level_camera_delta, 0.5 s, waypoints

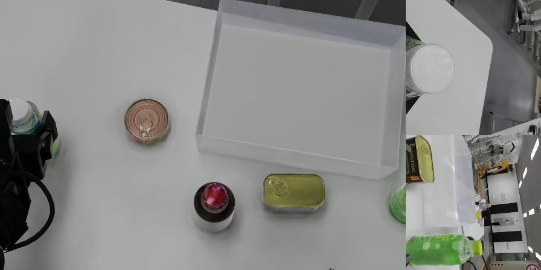R 246 950 127, 5 12 99, 99 11 -6, 107. L -281 933 352, -5 57 82, 100 0 6, 55. Camera 1045, 0 94 33, 100 0 0

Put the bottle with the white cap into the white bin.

L501492500500501500459
